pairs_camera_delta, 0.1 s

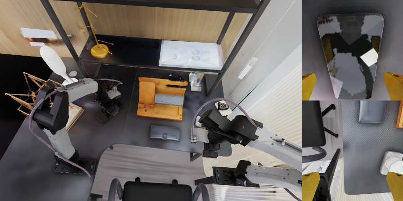R 239 185 695, -17 40 90, 10 -90 42, 93. L -258 40 914, -1 51 86, 76 57 -32, 94. Camera 842, 0 -51 -86

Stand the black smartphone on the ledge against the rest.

R: position x=+0 y=+0 z=+0 rotation rx=+0.1 ry=+0.0 rz=+0.1 grip=+1 | L: position x=+0 y=+12 z=+14 rotation rx=-0.4 ry=-0.1 rz=-0.4 grip=+1
